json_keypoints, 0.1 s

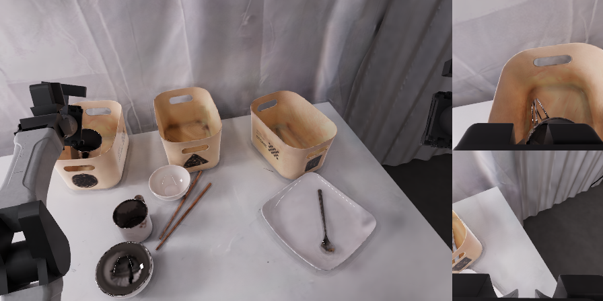R 298 -472 258, 63 -38 -67, -52 -85 -1, 21. L 661 309 137, 81 7 -58, -10 -96 -26, 6. Camera -24 63 703, 67 -19 -72, -27 -96 0
{"right": {"points": [222.3, -425.9, 339.0, 309.0, -454.5, 258.5, 287.7, -489.4, 258.3]}, "left": {"points": [564.2, 299.8, 206.7, 659.8, 296.3, 133.2, 662.5, 321.1, 139.9]}}

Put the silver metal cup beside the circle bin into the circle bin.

{"right": {"points": [222.3, -425.9, 339.0, 309.1, -454.4, 258.5, 287.6, -489.5, 258.3]}, "left": {"points": [570.1, 301.3, 172.4, 661.3, 299.4, 93.8, 664.1, 318.4, 99.2]}}
